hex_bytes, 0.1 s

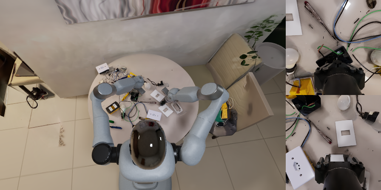R 173 1330 611, -19 96 21, 75 0 67, 44. L -84 1342 693, -12 99 11, -69 0 -72, 2. Camera 1378, 0 89 46, 100 0 0

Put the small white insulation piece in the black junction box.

80080080080080080091C7FC7FA800800800800FFF
